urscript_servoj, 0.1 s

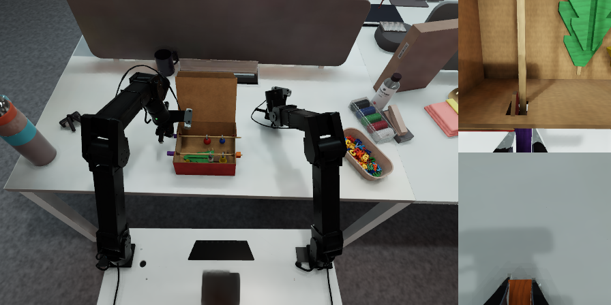R joints 15 130 89 -6 21 20, 567 -219 14, 69 -18 -70, -26 -97 0, 15. L joints -11 119 103 -69 11 80, 404 187 74, 0 -20 -98, -100 1 -1, 11. Camera -182 -1 871, 54 -2 -84, 0 -100 3
servoj([0.2534, 2.2738, 1.5603, -0.1081, 0.3668, 0.3544]) # right
rq_move(211) # right
servoj([-0.1940, 2.0836, 1.8018, -1.2112, 0.1946, 1.3913]) # left
rq_move(223) # left

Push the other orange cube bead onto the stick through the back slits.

servoj([0.2529, 2.2690, 1.5637, -0.1175, 0.3625, 0.3541]) # right
rq_move(243) # right
rq_move(255) # left
